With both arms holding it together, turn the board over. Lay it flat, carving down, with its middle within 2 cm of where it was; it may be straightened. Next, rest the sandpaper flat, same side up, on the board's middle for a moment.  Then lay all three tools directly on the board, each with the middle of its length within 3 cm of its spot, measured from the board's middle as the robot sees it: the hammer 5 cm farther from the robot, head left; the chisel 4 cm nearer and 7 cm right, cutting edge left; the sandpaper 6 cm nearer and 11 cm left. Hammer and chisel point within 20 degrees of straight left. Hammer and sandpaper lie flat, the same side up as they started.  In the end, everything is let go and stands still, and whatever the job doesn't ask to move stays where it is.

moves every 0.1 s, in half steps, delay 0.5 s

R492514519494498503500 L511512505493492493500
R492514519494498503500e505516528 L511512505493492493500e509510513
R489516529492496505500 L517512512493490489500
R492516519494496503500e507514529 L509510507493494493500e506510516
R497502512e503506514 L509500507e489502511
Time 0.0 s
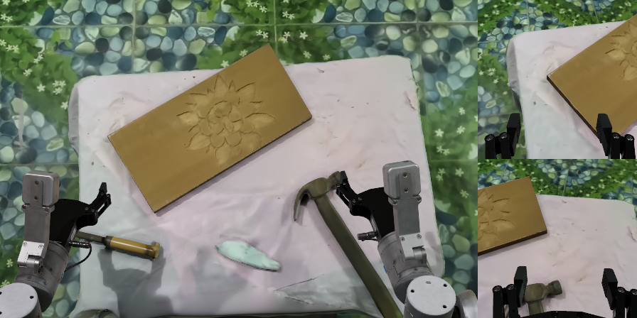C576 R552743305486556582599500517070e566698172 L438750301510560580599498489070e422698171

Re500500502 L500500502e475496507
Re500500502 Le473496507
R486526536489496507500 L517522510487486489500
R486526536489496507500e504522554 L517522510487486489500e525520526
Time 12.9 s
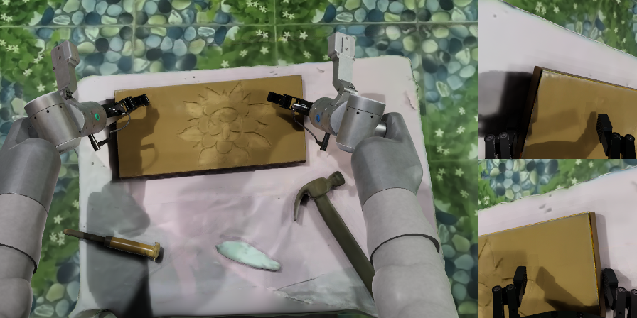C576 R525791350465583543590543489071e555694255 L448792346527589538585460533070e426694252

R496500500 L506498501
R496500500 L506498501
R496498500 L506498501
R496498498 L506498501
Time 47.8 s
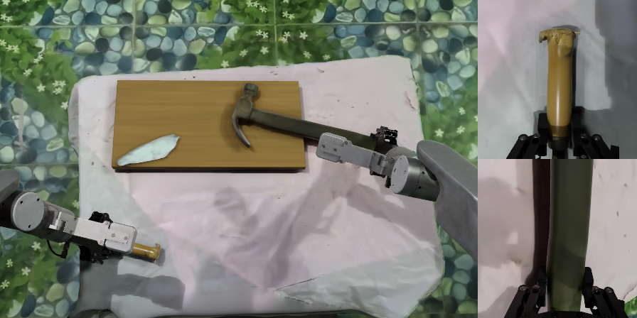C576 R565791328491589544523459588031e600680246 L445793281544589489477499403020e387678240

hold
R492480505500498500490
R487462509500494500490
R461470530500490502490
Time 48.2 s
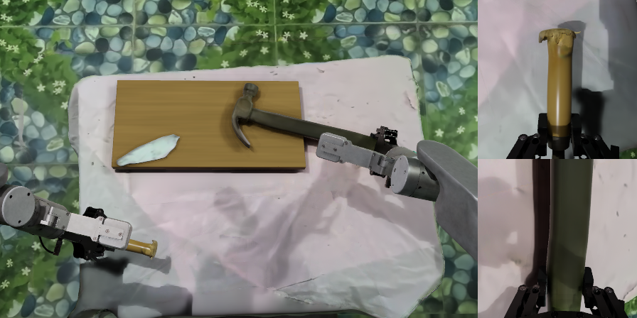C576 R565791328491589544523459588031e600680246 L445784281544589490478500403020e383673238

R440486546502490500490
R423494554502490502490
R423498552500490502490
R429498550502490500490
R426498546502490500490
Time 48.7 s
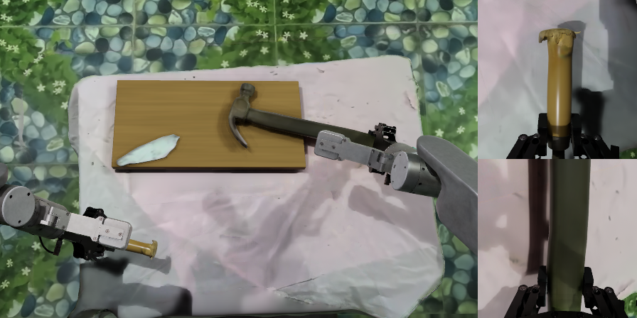C576 R563787329489590543520459589031e600679247 L445784281544589489478500403020e383673238

R424500542500490500490
R426498540500490500490
R425498536502490502490
R425498534502490500490
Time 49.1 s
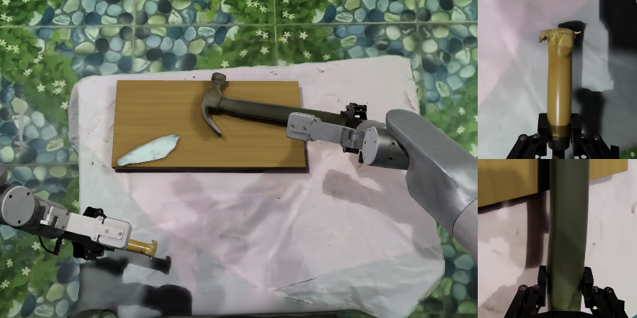C576 R549786339486589543514459590031e590681255 L445784282544589490478500403020e383673238

R430502527500490500490
R430500525500490500490
R450506519500494500490
R463510514500496500490
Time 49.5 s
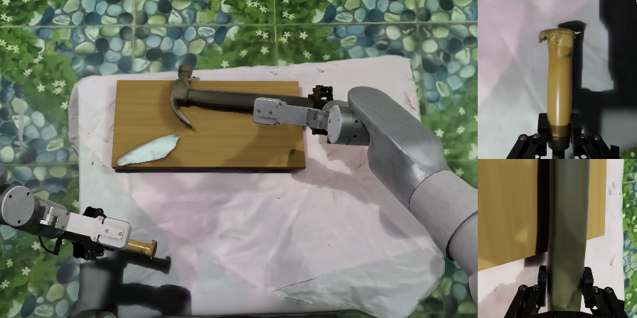C576 R534786347483589542507459591031e577682262 L445784282544589490478500403020e383673238

R484508506500498500515
R494502503500500500515
R502502502500500500512
R506502501
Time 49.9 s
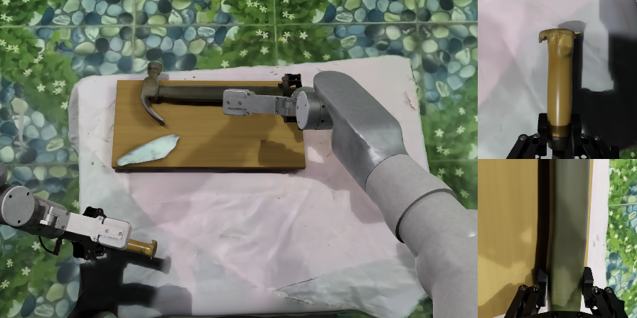C576 R521787352480589541501459591031e562682266 L445784282544589490478500403020e383673238

R506500501
R506500501
R504500502
R504502500
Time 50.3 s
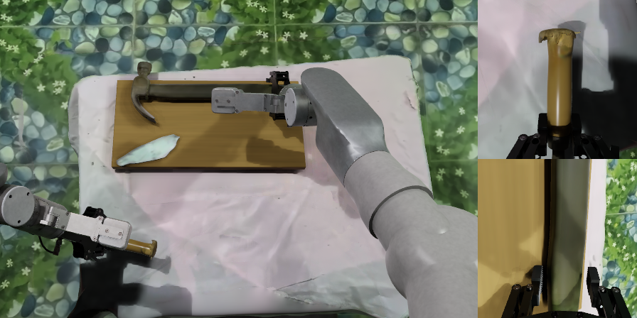C576 R516788354478589540500459591042e555682267 L445784282544589490478500403020e383673238

R504502500
hold
hold
hold
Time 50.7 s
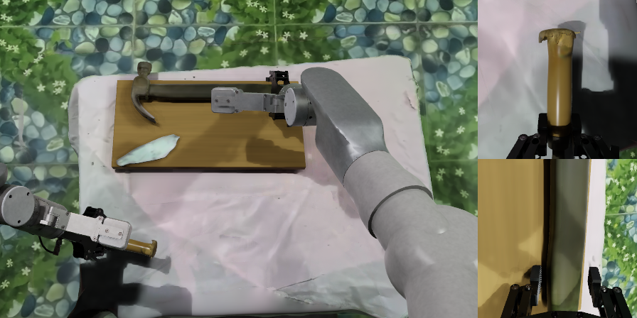C576 R517788354478589540500459591044e556682267 L445784282544589490478500403020e383673238

hold
R505476493
R509452485
R517438454498504504517 L524500518502496500490
R520436426497510510517 L548498535504492500490
R526450405494516517510 L582496558506490499490
R527460395492520517500 L598498572506488499490
R529466388492520517500 L611496579508486497490
R527466389492518519500 L611498579508486497490
R529466388492520517500 L610498577506486499490
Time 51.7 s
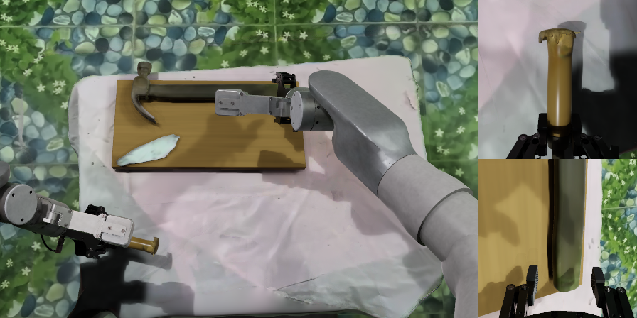C576 R520779347479589540504460591054e573680264 L447784284544589491480500402020e385674239

R531466390491520515500e566496403 L610496577506486499490
R527466391492518517500e560490401 L612494577508486497490e594532535
R529470390492520517500 L610496577508486499490e602528532
R525476413493516513500 L608500569506486497490
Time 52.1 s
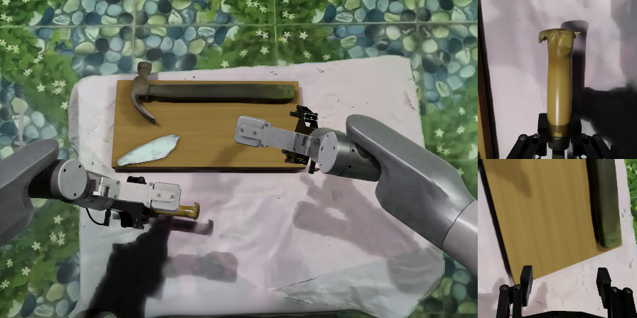C576 R525770326474588539522466592060e595679250 L466784298545589500490505401020e395680247

R517482434495510509500 L603498568506486497490
R507490467498504504500 L574510551504490500490
R501498488 L553522531504494500490
R498496500 L524532516
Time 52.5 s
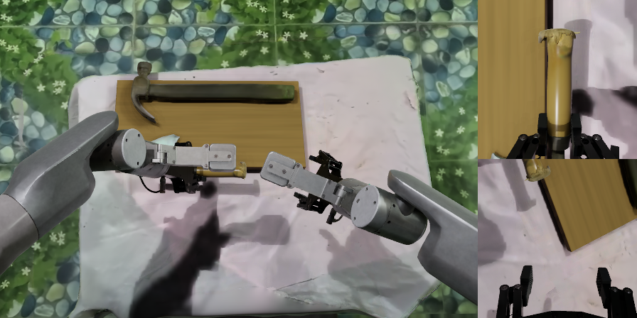C576 R531762304468587538539475589060e609677233 L487783315544589509501510400020e413686256

R496496502 L512536503
R498496502 L502524498498500502522
R498496502 L502510496498500502521
R498498502 L502502498500500500517
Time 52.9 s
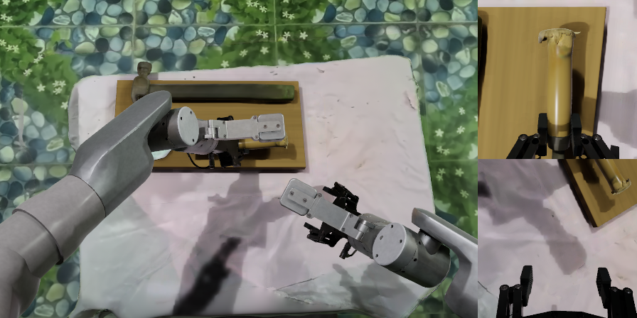C576 R535760293467587537546480586060e615673224 L504784327544588516510514401020e432688261

hold
hold
hold
hold
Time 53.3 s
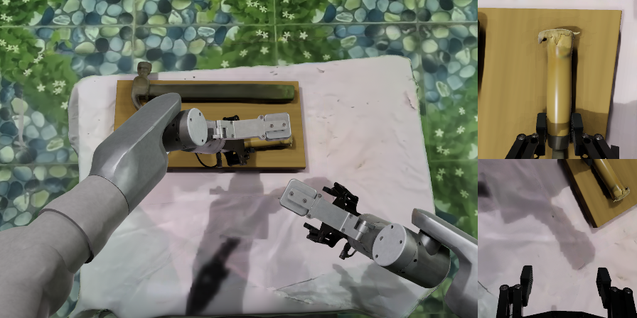C576 R534759293467586538546480586060e615673223 L506789329544588517511514402029e441688261

hold
hold
hold
hold
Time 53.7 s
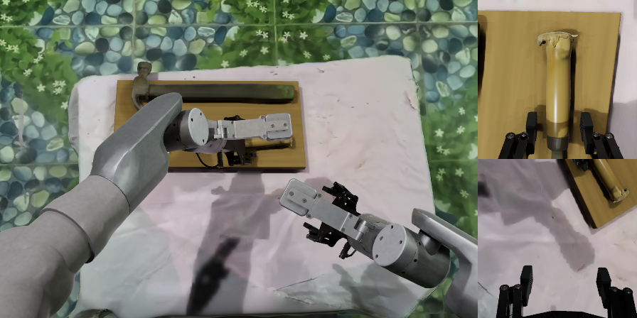C576 R534759293466586538546480586060e615673223 L507789328544588517511514402040e439688261

L489470495
L479442492
L437436474500494496521
L409438455499486494521
L383456440498480496513
L387462433497480494500
L384466431497480494500
L382466432497480494500
L384466431497480494500
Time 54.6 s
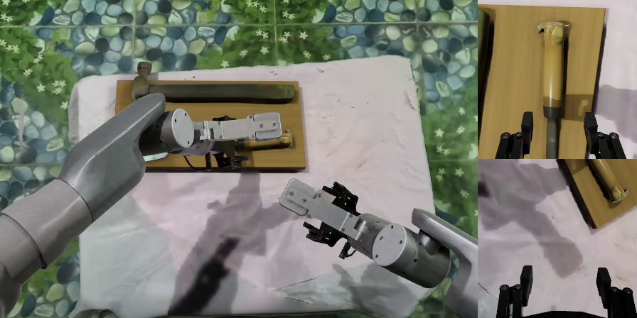C576 R534759293466586538546480586060e615673223 L499779324544588518514513402052e422687258

L382466432498480496500e415456400
L384466431498480496500e423444401
L388468431495480494500
L406476443496484498500
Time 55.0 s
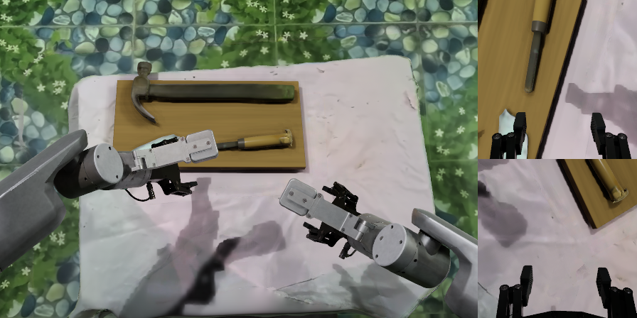C576 R534759293466586538546480586060e615673223 L476770311545586524529511405060e396685242

L425482457498488500500
L465490475
L487498491
L502498500
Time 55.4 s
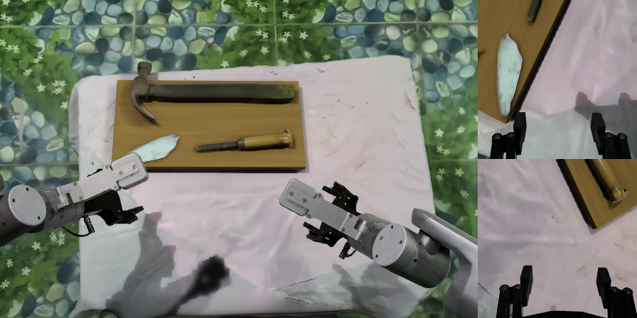C576 R534759293466586538546480586060e615673223 L453762298545584530544508410060e379675223

hold
hold
hold
hold
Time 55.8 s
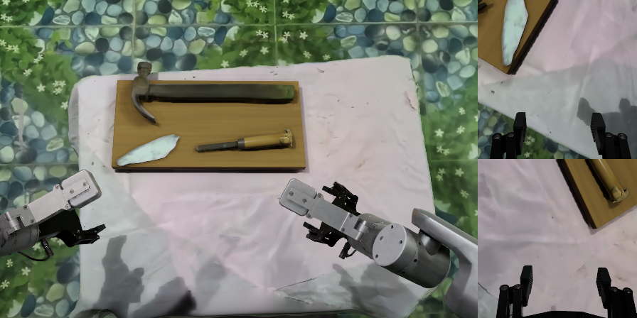C576 R534759293466586538546480586060e615673223 L440759291543584531550506414060e372664215

hold
hold
hold
hold
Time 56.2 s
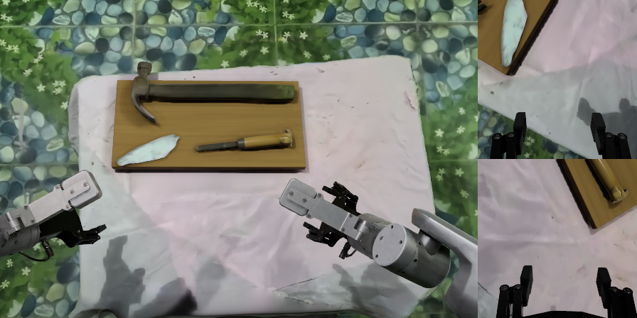C576 R534759293466586538546480586060e615673223 L440759291543584532550506414060e372664215

hold
hold
hold
hold
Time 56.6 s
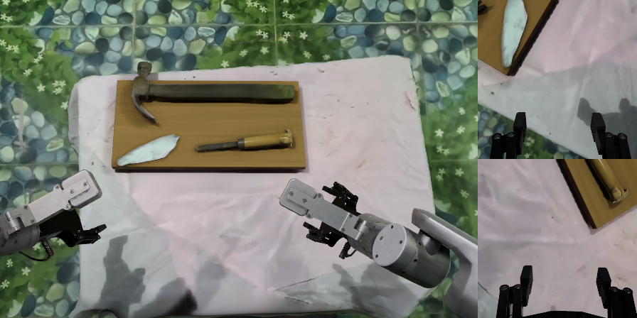C576 R534759293466586538546480586060e615673223 L441759291544584532550506414060e372664215

done
